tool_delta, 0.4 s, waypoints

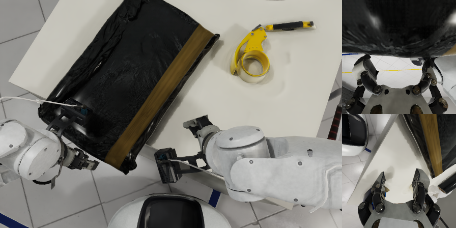R 63 670 113, -23 92 31, -28 -37 89, 75. L -251 736 80, 5 100 8, 88 -1 -47, 120. Camera 760, 0 97 25, 100 0 0

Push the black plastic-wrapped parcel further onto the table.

R483486490510514470496 L540508504501502500500
